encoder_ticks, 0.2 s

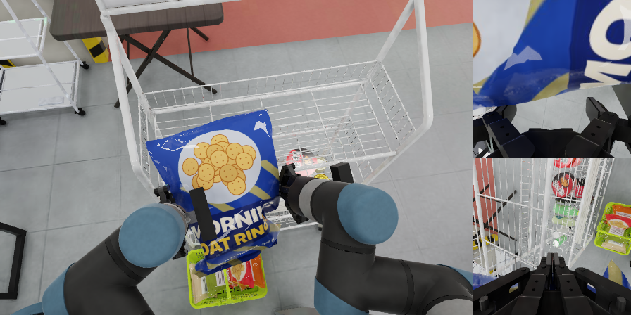R joints -197 -111 156 -159 -71 66, 357 -134 1005, 45 20 -87, -87 -14 -48, 1. L joints -238 -109 148 -136 -73 23, 328 108 996, 31 5 -95, -94 -15 -32, 85. Camera 152 1 1651, 42 -7 -91, -15 -99 1
-194,790,3829,236,1238,2800,1,-665,803,3737,499,1216,2314,85

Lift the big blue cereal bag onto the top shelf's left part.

-197,805,3829,197,1255,2798,0,-675,802,3733,484,1244,2309,85
